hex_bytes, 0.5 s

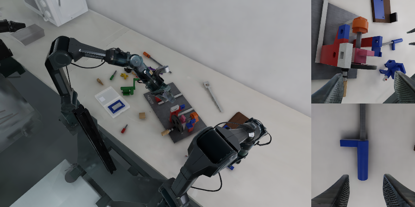R 322 831 317, -4 100 -6, 68 7 73, 40. L 53 715 541, 64 71 -29, 47 -66 -59, 59. Camera 907, 0 81 58, 100 0 0

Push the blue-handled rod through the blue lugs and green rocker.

7EC7EB9178237F9820972800800800800800800670
